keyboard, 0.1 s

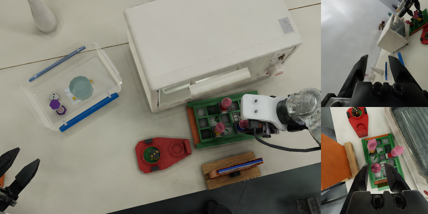R 180 752 164, -58 82 0, 4 2 100, 32. L -229 612 70, 65 -5 76, 37 89 -25, 43. Camera 819, 0 97 26, 100 0 0

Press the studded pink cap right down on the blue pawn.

R> x1
